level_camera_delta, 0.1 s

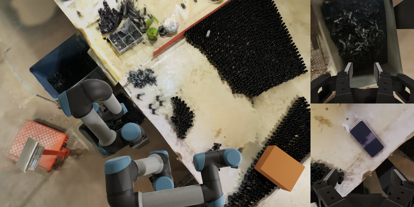R 326 1150 -31, -1 100 -2, -14 -2 -99, 85. L -410 1569 282, 0 100 0, 51 0 -86, 36. Camera 1457, 0 97 23, 100 0 0

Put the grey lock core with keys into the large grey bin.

R500500500 L499499502500500500501
